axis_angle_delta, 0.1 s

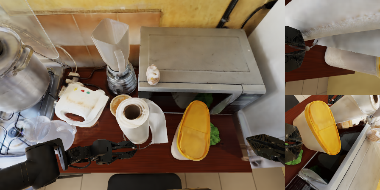R 248 -321 306, 50 51 -70, 71 -70 0, 0. L 255 51 86, 16 -84 -52, -98 -19 0, 8. Camera 163 17 816, 44 0 -90, -1 -100 0

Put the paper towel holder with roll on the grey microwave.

right position: 0.0 0.0 0.0
left position: 0.2 -0.2 0.4; rotation: -0.66 -0.74 0.13 0.7; gripper: 0.0
